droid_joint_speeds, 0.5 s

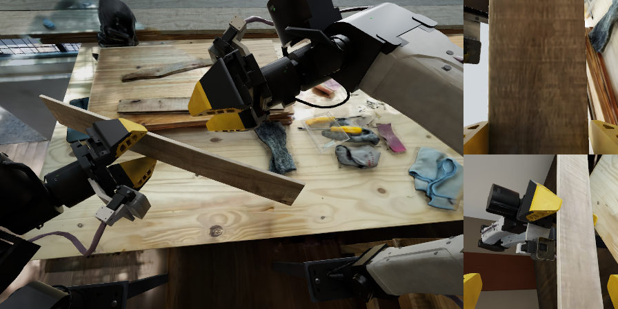R joints 27 96 90 -51 -70 18, 253 -2 321, -27 92 -28, 35 -17 -92, 93. L joints -24 48 26 12 31 87, 247 109 249, 57 -81 -16, -20 5 -98, 70. Camera 65 -11 577, 43 -7 -90, -9 -100 4

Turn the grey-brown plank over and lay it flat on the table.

[0.00, 0.01, 0.02, -0.02, 0.00, -0.02, 0.00, 0.00, 0.44, -0.04, 1.22, 0.19, 0.10, 0.45]
